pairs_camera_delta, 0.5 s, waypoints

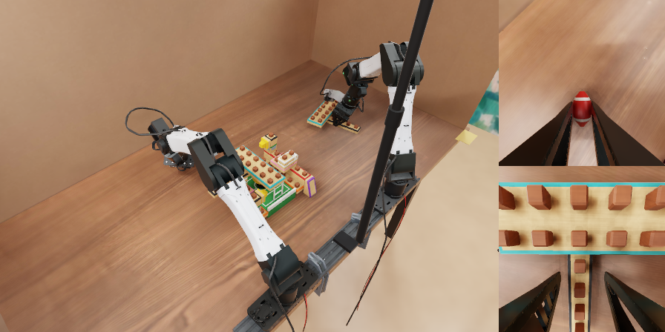R 360 -187 1455, -22 58 78, 55 -59 59, 61. L -222 -15 1278, 8 20 98, 99 7 -10, 25. Camera 912, 0 -71 -70

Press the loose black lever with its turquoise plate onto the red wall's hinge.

R: position x=-1 y=+4 z=+2 rotation rx=-0.5 ry=+0.4 rz=+0.3 grip=-1 | L: position x=-3 y=-19 z=-15 rotation rx=+1.1 ry=-0.8 rz=+0.8 grip=-4
